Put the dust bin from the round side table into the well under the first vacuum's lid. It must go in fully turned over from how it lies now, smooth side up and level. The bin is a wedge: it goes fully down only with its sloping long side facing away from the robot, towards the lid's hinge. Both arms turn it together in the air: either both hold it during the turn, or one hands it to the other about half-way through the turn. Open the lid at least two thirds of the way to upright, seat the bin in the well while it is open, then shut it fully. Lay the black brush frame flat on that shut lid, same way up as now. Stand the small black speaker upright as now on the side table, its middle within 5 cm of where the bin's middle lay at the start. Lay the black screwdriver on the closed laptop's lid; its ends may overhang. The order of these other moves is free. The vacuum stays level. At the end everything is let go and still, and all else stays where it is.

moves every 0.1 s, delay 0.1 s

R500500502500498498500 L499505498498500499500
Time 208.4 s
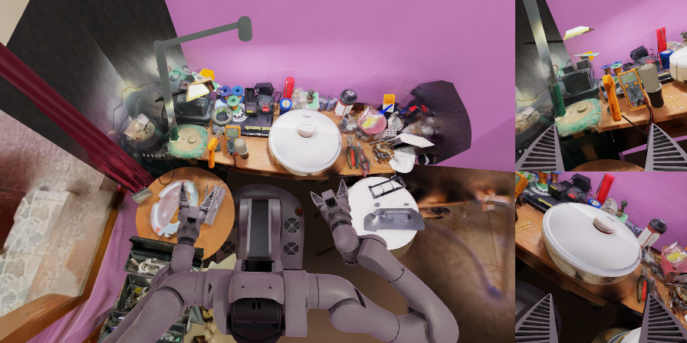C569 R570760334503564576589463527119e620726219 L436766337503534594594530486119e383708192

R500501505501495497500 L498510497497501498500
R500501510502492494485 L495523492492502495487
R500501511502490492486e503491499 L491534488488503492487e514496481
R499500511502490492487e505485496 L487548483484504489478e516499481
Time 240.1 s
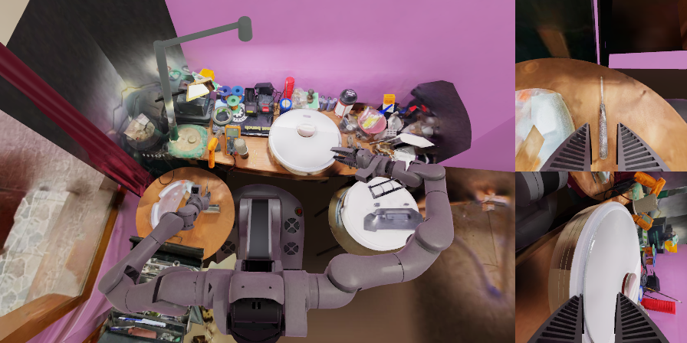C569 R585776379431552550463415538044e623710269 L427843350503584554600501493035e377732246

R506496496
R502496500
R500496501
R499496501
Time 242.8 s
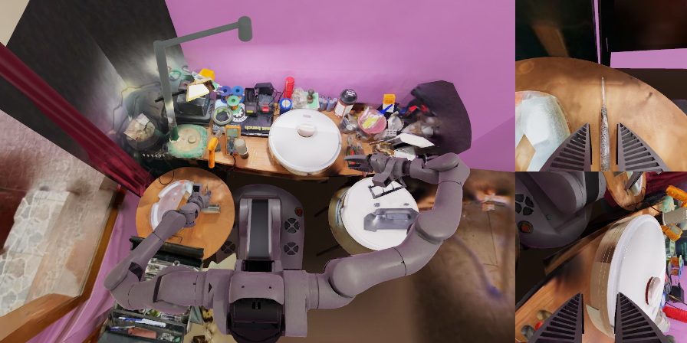C569 R600778369436567538446426539044e621702277 L427848354502584554600502493035e379735249

R499497502
R505495503501496496500 L500501500
R511493504501493492500
R517487510502490488500 L500501500500500500464
R500500500500500500500 L500500500500500500464
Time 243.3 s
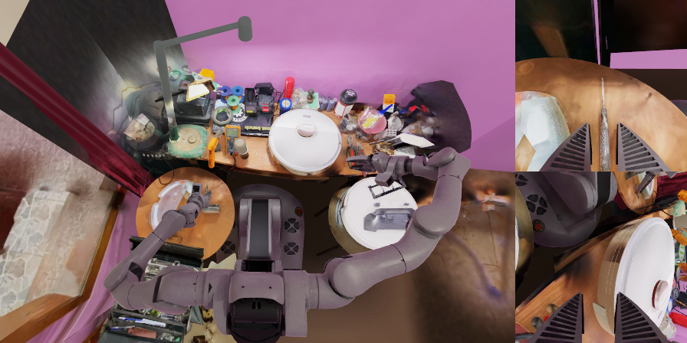C569 R604778368440572533437431535044e620700280 L427848354502584554600502493025e379735249

R500500500500500500500 L500500500500500500485
R512506494499498496500 L500500500500500500490
R501494505 L500500500500500500490
R499495503 L500499500500500500490
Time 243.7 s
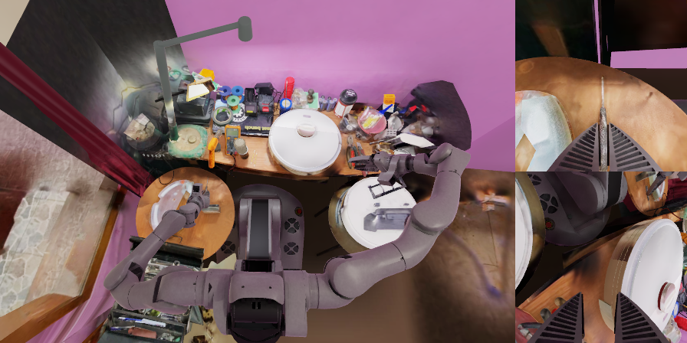C569 R606779368441574532434433535044e619699282 L427848354502584554600502493010e379735249

R499496503
R499496502
R499496502
R499496503
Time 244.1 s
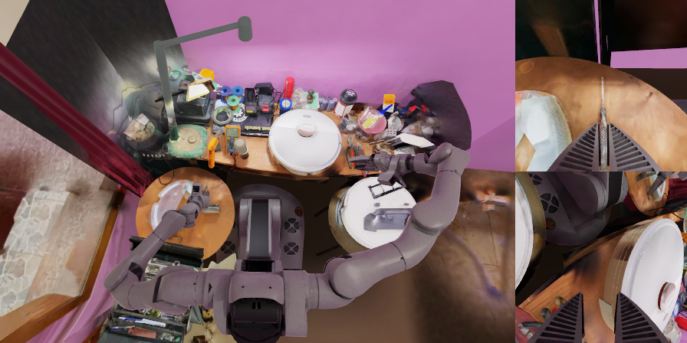C569 R606779368442575532434433534044e619699282 L427848354502584554600502493010e379735249

R498496503
R499497502
R499497502
R498496502
R498496502
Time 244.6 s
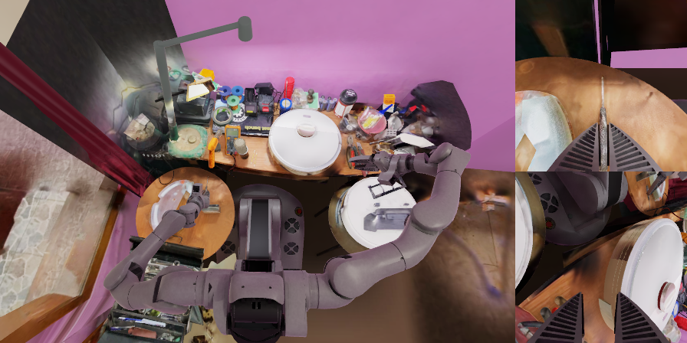C569 R606779368441575532434433534044e619699282 L427848354502584554600502493010e379735249

R499496503
R499496503
R499497502
R499497502
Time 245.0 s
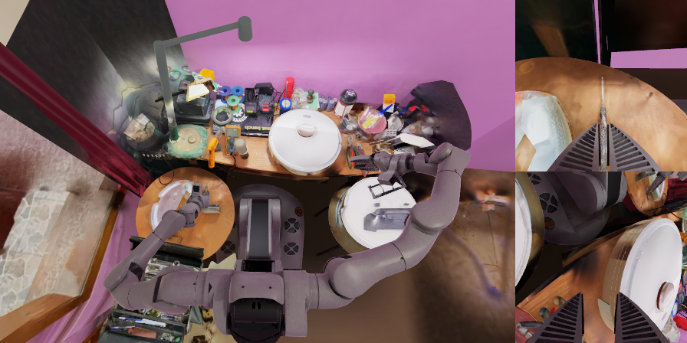C569 R606779368441574532434433534044e619699282 L427848354502584554600502493010e379735249

R499497502
R499496502
R498496502
R499497502
R499496502
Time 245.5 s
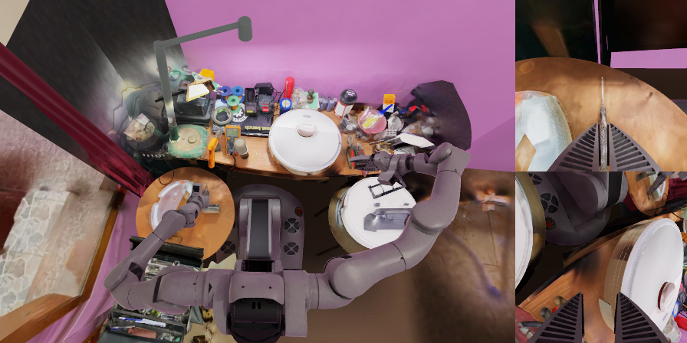C569 R606779368441575532434433534044e619699282 L427848354502584554600502493010e379735249

R499496502
R499497502
R499497502
R502498501501498498500 L501494498
R506499501501496496500 L502488497500499498490
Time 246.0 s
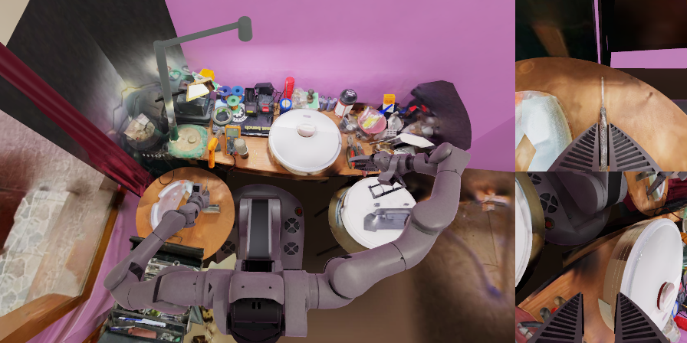C569 R606779367442575532433434534044e619699283 L427847354502584554600502493010e378734248

R513501502502492492500 L504476488
R520505501502489488500 L505466480
R527506501503484484500 L507463474
R533508500504480480500 L507465471
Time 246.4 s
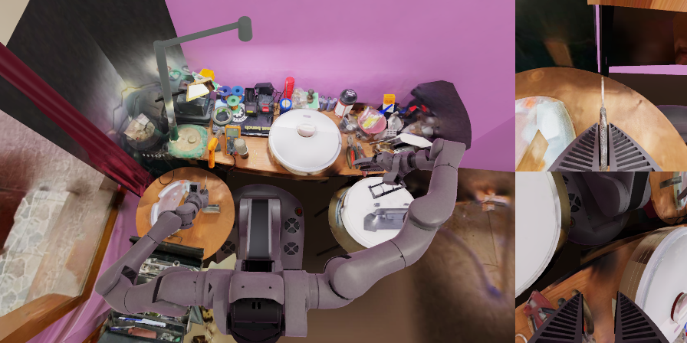C569 R614782365449583525421444525044e618697285 L428834351503583555600500495010e375728245

R536505494505477479496e507480489 L506477476
R538503488506476480500e513479476 L505489481
R538495487509477482500 L502496490
R534494481509478485500 L501501495
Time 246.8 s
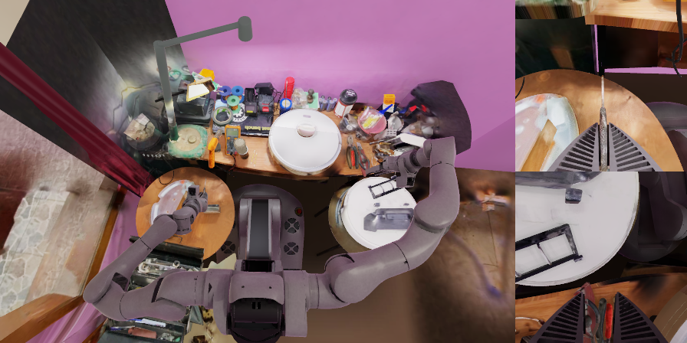C569 R630788358471595514404471494040e620691279 L429824344503584555600500494010e373721241

R529495479508481488500 L500502497
R523494482507483490500 L500501498
R518498486506485492500e506508465
R514502490506487494500e503505469
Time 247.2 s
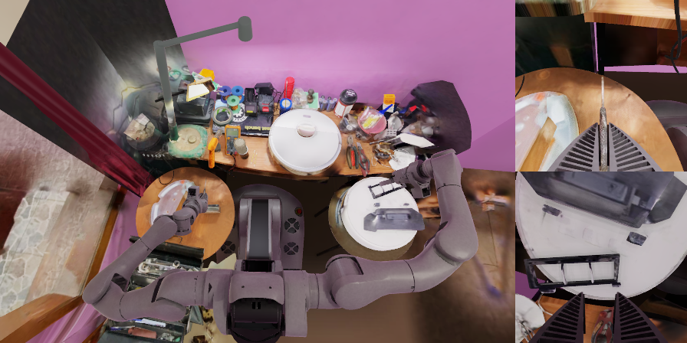C569 R644790346486598514406492466040e625692263 L430824343503584554600500494010e373721240

R507506504506491496500
R500509518507495499500
R498516508502498500500
R499516501
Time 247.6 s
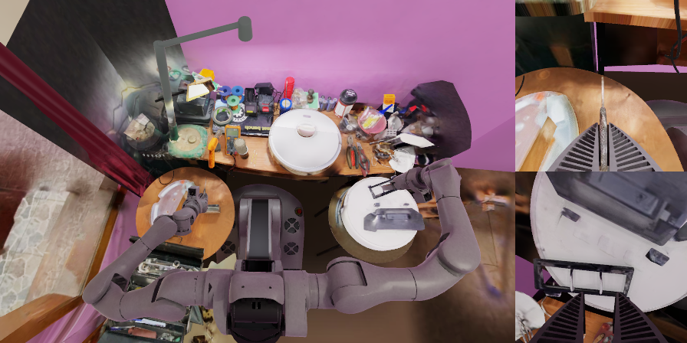C569 R647795346489598518410499456040e626694256 L430824343503584554600500494010e373721240

R500508501
R500503500
R499499502
R499498502
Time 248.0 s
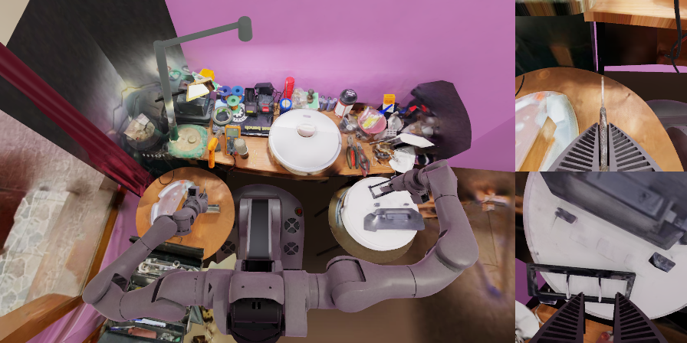C569 R647798345490598517410498456040e626694258 L430825343503584554600500494010e373721240

R499498501
R500498501
R500499501
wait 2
R500506500501500500495 L505498498502502500490
R500512501501499500495 L511496497503504499490
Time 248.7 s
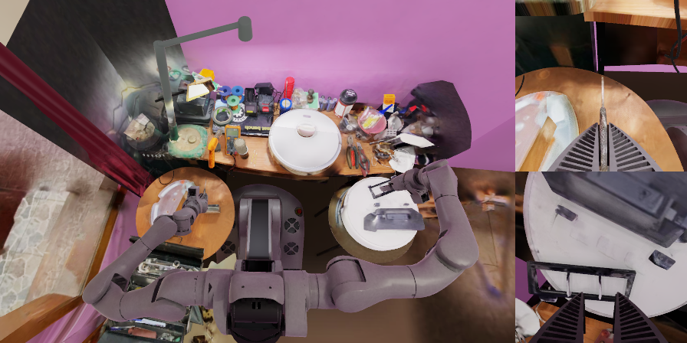C569 R647798346490598518410499456039e626694258 L430824343503584555600501493010e372721240

R498517500 L525492491505508498490
R500518500 L535487488507512497490
R500515500 L550484480509516496490
R500512499 L557481477510519496490
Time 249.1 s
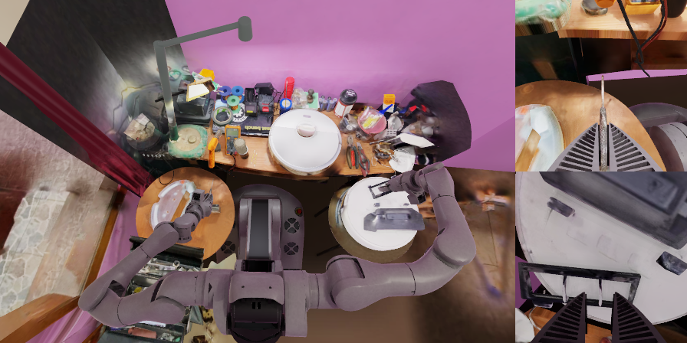C569 R647804347489598519411499455035e626695258 L440819341513578562598500479010e372718235

R500507499499500499466 L557475485509519494490
R500503500500500499466 L552470497509518494490
R500500500500500500487 L546465511508516494490
L543462521507515494490e499500515
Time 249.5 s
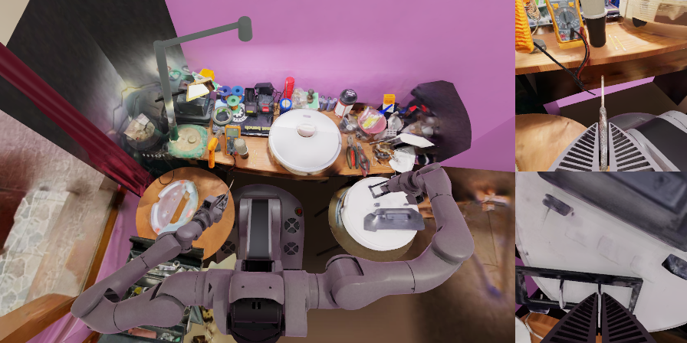C569 R647806347490598519411500455004e626695259 L462808337535567565589498454010e371714233

L538456534508514494490e500504521
L534454540507513494490
R500496500 L529455543506511494490
R500492500 L525455544507510495490e502507533
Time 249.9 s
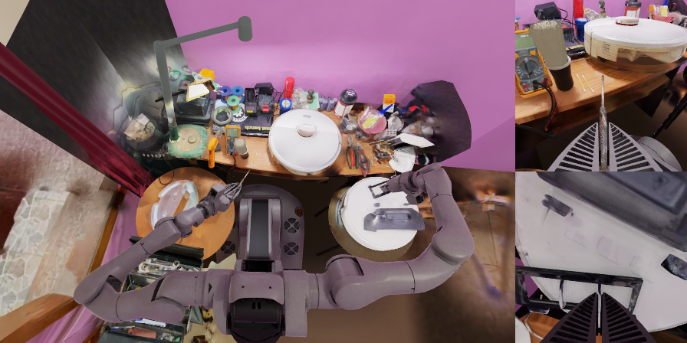C569 R647806347490598518411499455004e626694259 L478793347554558561578493438010e371714242

R498480504 L521454546507509495490e504515529
R494473506e500488501 L519455546506508495490
R492468510e500486502 L518457547505507496490
R492464514 L518458547505507497490
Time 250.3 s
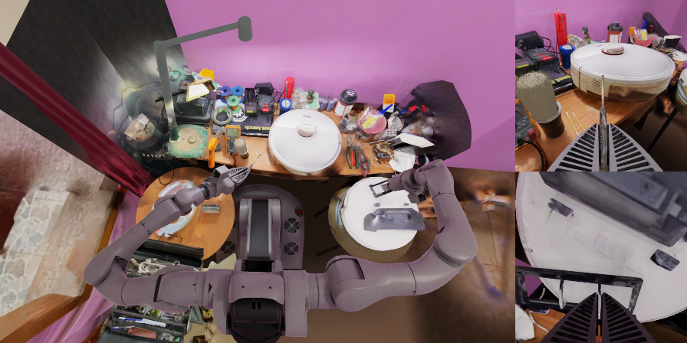C569 R645799347490598517411498455004e626692259 L488779362565552555568492427010e373717256

R494474510 L518458549505508498490
R497484506 L517460550505509499490
R499492502 L516464553505509500490
R500497501 L516468554505509502490e523501553
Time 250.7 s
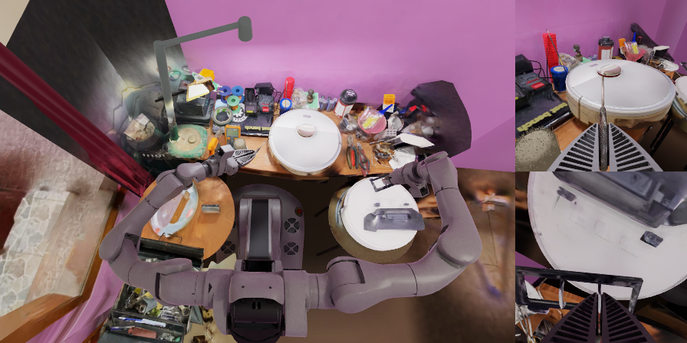C569 R643791351489598518411499455004e626689260 L495769378573549548558493419010e378720273

L513476551504508505490
L512483547503508507490
L506495547503508511490
L503501548503507513490
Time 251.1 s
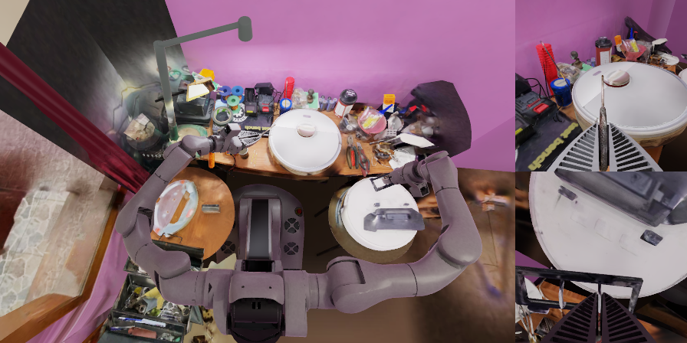C569 R643790351489598519411499455004e626689260 L499766396573555541548501412010e389717294

L500509548502507516490
L498515547502507519490
L498513544502506518490
L500510539502506516490
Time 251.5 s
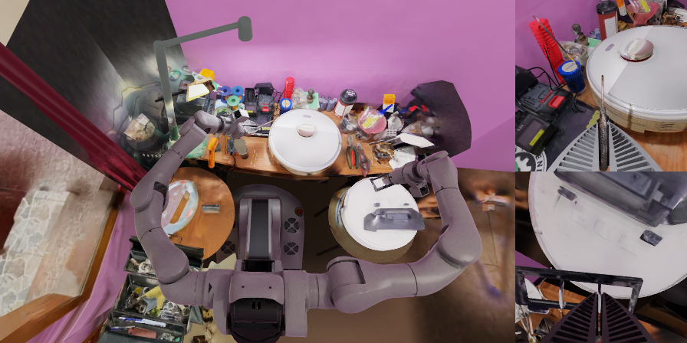C569 R643790351489598518411499455004e626689260 L497777414560572535538513408010e405706311

L501514531502505513490
L502518526502505510490
L501526515501503506490
L502530508500502503490
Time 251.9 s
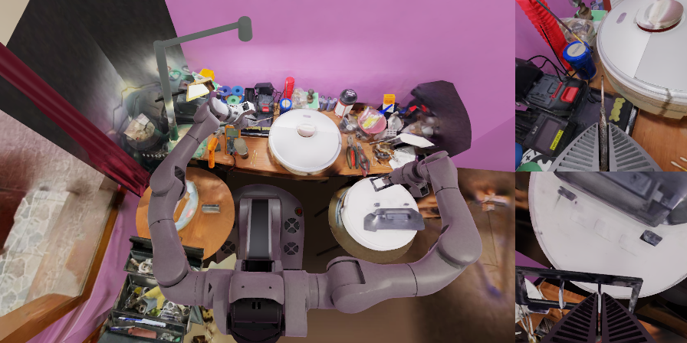C569 R643790351490598518411499455004e626689260 L496785425548581533529521407010e422699321

L500529503
L501524500e509512500
L500517500e504511499
L503514496
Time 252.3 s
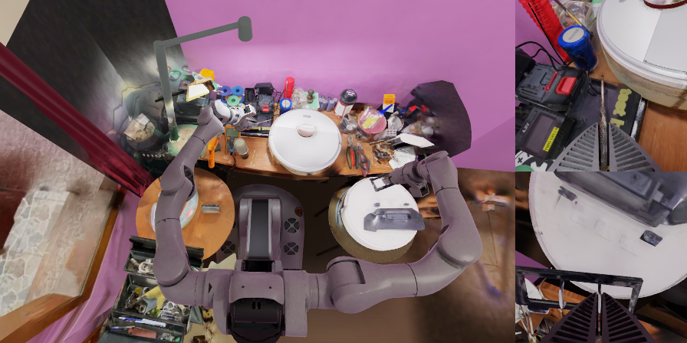C569 R643790351490598518411499455004e626689260 L495795428547582533528522407010e429701322

L502507497
L501502499
hold
hold
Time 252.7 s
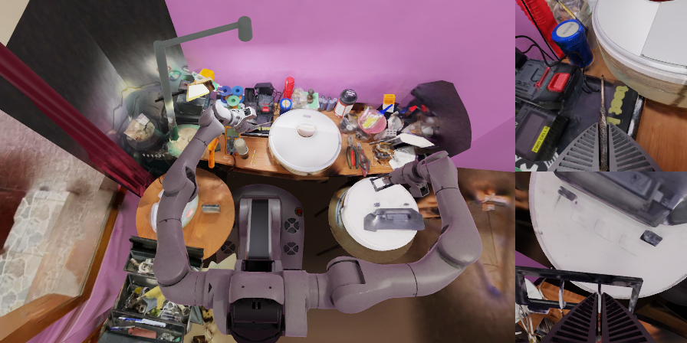C569 R643790351490598518411499455004e626688260 L495797427547582532528521406010e429703322

R496497501 L501500500501500500516
R491494503 L501499500501500500516
R479488508499499500497 L498500500500500500514
R468482513 L498500501
R456477516498499501497 L500494500
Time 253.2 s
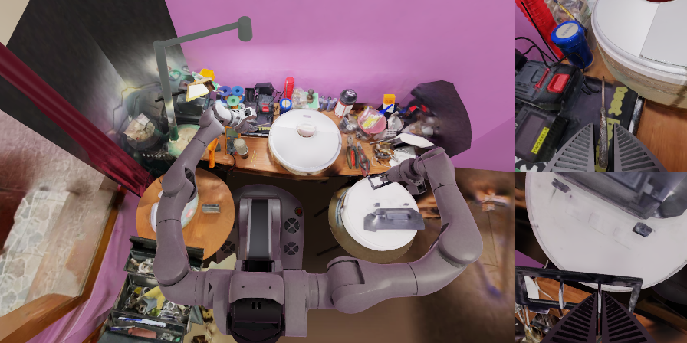C569 R637786353490598518411499455004e625686263 L495798427547582533528521406024e428704322

R448474517 L502487499
R444473518497498500497 L501473499
R442474518497498500497 L501463499
R441479518497499500497 L502453496
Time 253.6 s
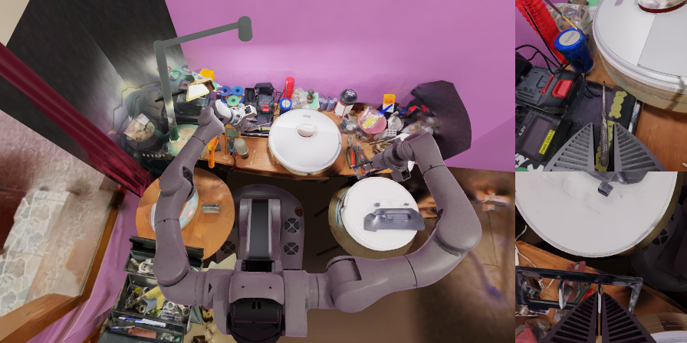C569 R616774362488598516411497454004e622678272 L496791426547582533527521406024e426701321

R440483516497499500497 L502448492
R441489514497499499497e476479534 L500451489
R441492514e473479534 L499456488
R441493517 L499469491
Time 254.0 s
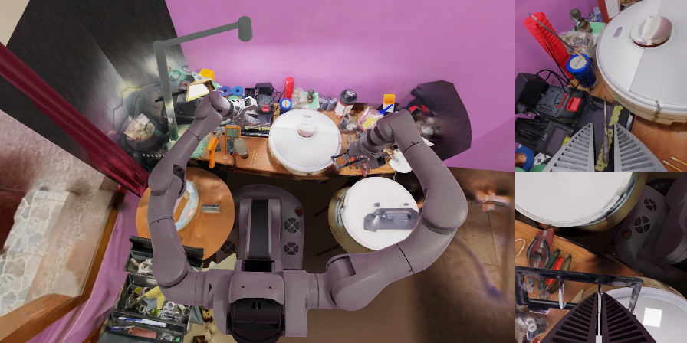C569 R591767370487598514412495454004e614670286 L497772423547582533527521406024e420695320

R438495517499498499497 L499479494
R440501514 L500490496
R441504515 L500496498
R452510513e466493524
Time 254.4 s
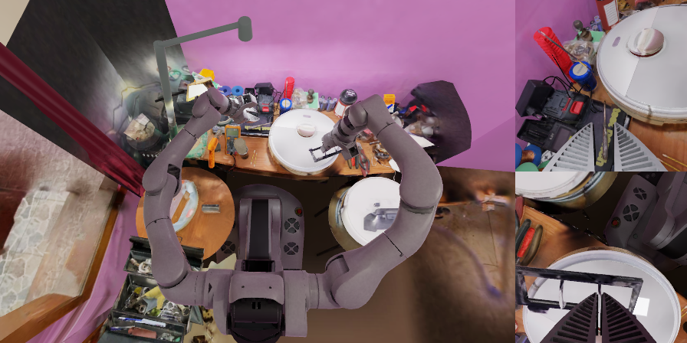C569 R567764377488598513412496453004e602665298 L497765421547582533528522406024e417692320

R462515511e471495519
R473519513
R478526511
R486525506
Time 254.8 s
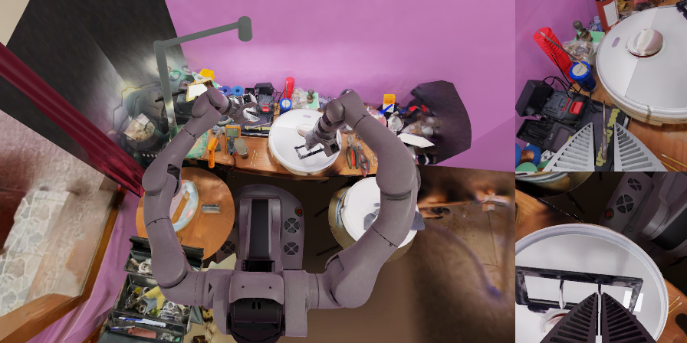C569 R554770382489599513412496452004e593665306 L497765421547582533528522406024e417692320

R489519503
R493512502e493501504
R495509501e494499503 Le500494500
R495502503 Le500494500
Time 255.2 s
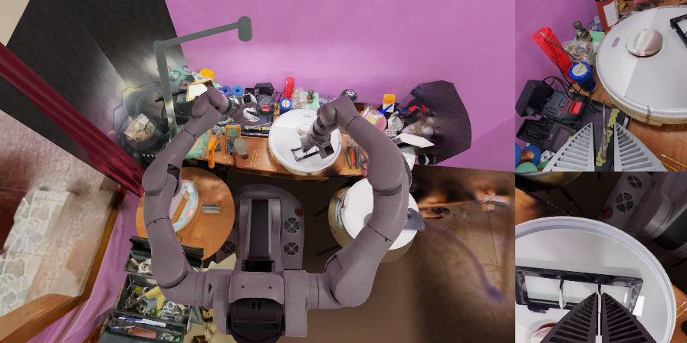C569 R552777383489599512412496452004e590667308 L497766420548582532528521406024e417692320

R495500502 L498498504
R497500501 L499499503
R497500501 L500500502
R497500501
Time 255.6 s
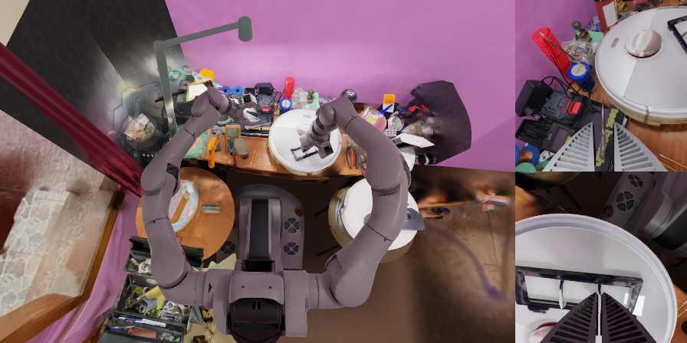C569 R551778384489599512412496452004e589667309 L497765420548582532528521406024e417691320

hold
hold
hold
hold
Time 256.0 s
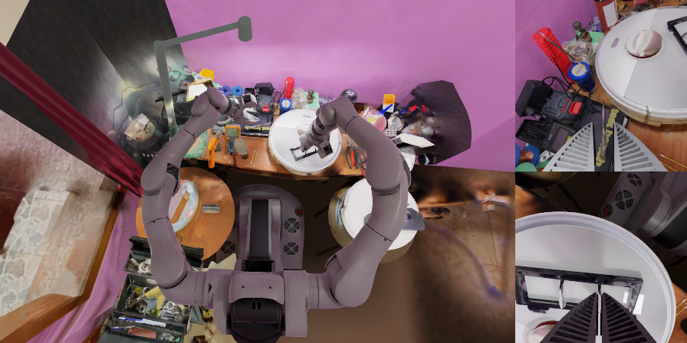C569 R550777384489599512412496452004e589667309 L497765420547582532528521406024e417691320

hold
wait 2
R500500499499500500531
R500500499499500500531
R502501499500500499521
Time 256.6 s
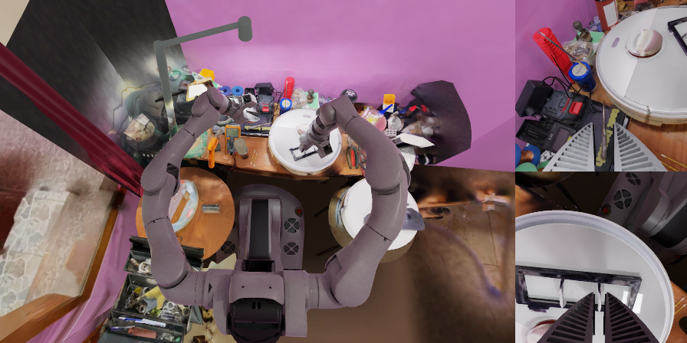C569 R550777384488599512412495452022e589667309 L497765420547582533528521406024e417691320

R502501499
hold
hold
hold
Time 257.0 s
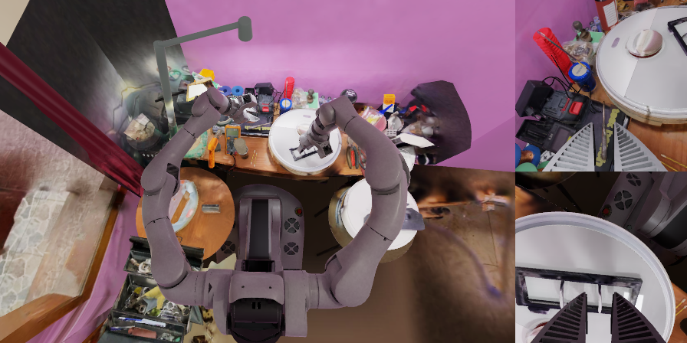C569 R550778384489599512412496452033e589667309 L497765420547582533528521406024e417691320

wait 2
R500493500
R500488500
R500474500
R500462501
R499455502
